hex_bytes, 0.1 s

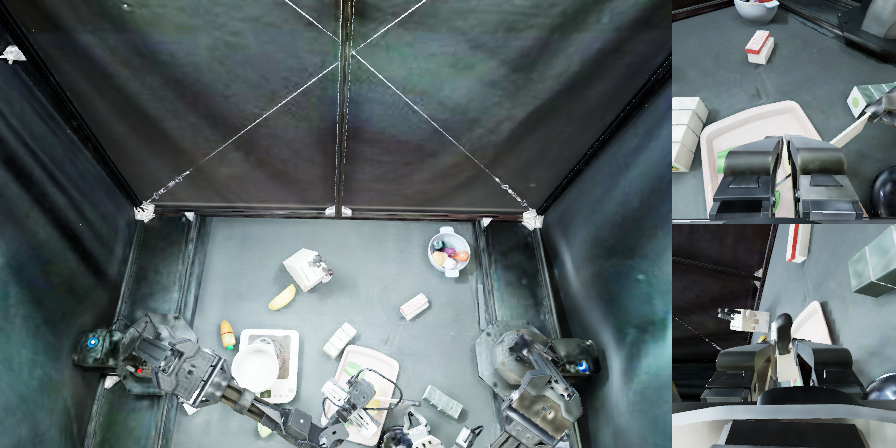R 181 1153 102, -27 32 91, 30 93 -23, 14. L 98 1175 150, 57 57 59, 73 -3 -68, 0. Camera 1254, 1 89 45, 100 -1 0

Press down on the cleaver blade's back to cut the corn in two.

7F9812804800800800FFF7E77FA809800800800FFF
